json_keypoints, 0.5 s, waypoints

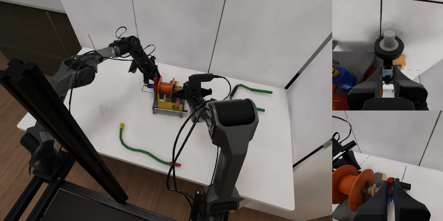R 433 -116 152, 86 36 -36, 38 -92 -2, 10. L 484 39 87, 7 -50 -86, 99 13 1, 18. Camera -159 -195 799, 55 16 -82, 29 -96 0
{"right": {"points": [330.0, -160.0, 195.3, 427.5, -102.4, 152.8, 438.9, -130.1, 152.0]}, "left": {"points": [475.3, 98.9, 190.2, 502.9, 41.3, 86.8, 465.3, 36.4, 86.5]}}

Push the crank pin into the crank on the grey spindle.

{"right": {"points": [330.6, -158.7, 197.8, 430.8, -105.1, 157.7, 438.4, -123.6, 157.3]}, "left": {"points": [474.8, 97.6, 185.6, 493.2, 39.6, 81.7, 473.3, 37.0, 81.6]}}
